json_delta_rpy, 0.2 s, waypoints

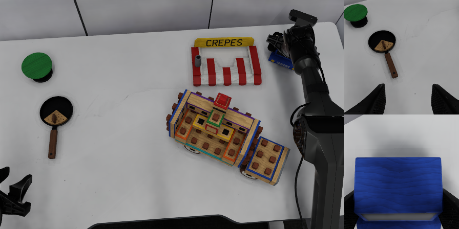R 605 -396 41, 43 -25 -87, -49 -87 0, 74. L 224 296 207, 70 -27 -66, -37 -93 0, 46. Camera 24 -13 940, 40 -2 -92, -6 -100 0

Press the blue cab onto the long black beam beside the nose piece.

{"right": {"position": {"x": -11.6, "y": 2.9, "z": 46.1}, "rotation": {"roll": -0.5, "pitch": 1.7, "yaw": 2.7}, "grip": 0.33}, "left": {"position": {"x": 0.5, "y": 1.9, "z": -1.8}, "rotation": {"roll": -0.2, "pitch": 0.4, "yaw": 0.1}}}
